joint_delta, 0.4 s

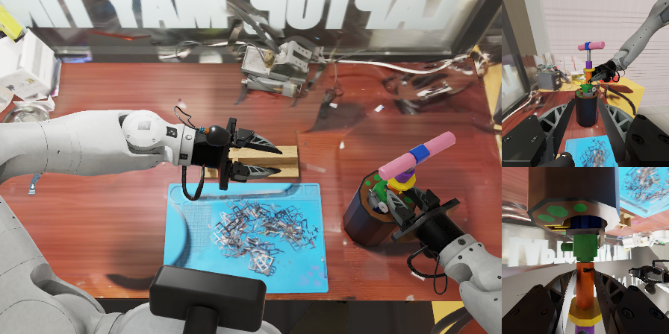R joints 89 -23 -137 -116 -94 38 -19, 395 -282 258, 74 61 -28, -63 78 2, 26. L joints -17 -43 46 -106 -88 -26 -30, 392 -43 306, 9 -98 -17, -100 -9 0, 43. Camera 0 -62 1121, 41 7 -91, 17 -98 0

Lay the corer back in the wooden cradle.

R508489499495510503494474 L500500500500500500500501
